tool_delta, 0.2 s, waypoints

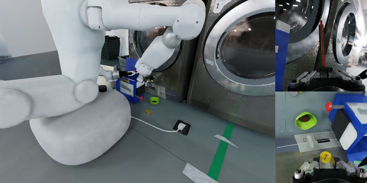R 90 435 958, 18 63 75, -85 -28 44, 27. L 29 418 1086, 98 -13 -12, -15 -26 -95, 13. Camera 728, 0 49 87, 100 0 0

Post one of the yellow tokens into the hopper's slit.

R392555484487479502494 L500500500500500500487
